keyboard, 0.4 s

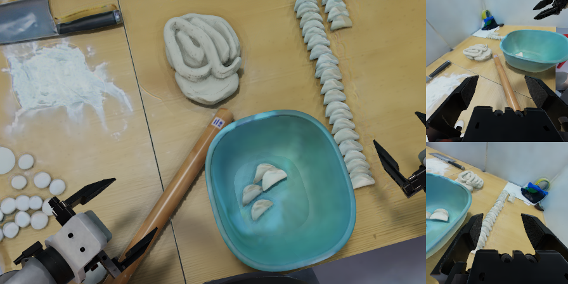R 260 584 163, -43 35 84, 81 -27 52, 64. L -109 583 59, 64 44 63, 66 11 -74, 82. Camera 723, 0 97 25, 100 0 0

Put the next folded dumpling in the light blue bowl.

R> a9 f75 s45 k15 e10 j5
